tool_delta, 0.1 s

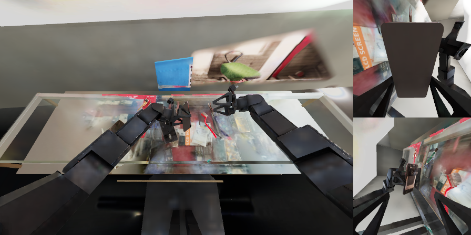R 189 466 341, -95 29 10, 30 93 20, 95. L 38 513 297, 90 44 0, 44 -90 2, 73. Base. Camera 611, -2 86 51, 100 2 0

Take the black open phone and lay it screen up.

R501501491498501499501 L500494505517500500459
